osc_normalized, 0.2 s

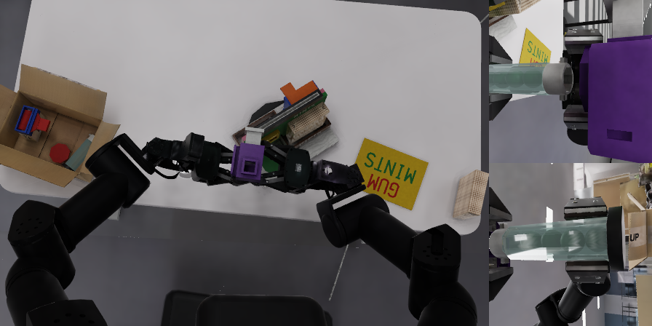R 400 47 269, 0 96 29, -100 0 1, 48. L 399 43 174, -1 -96 -27, -100 0 1, 28. Camera 130 17 1420, 22 3 -97, 14 -99 0

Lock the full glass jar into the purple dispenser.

[0.000, 0.000, 0.000, 0.000, 0.000, 0.000, 0.94, -0.003, 0.004, 0.070, 0.013, -0.006, -0.010, 1.00]
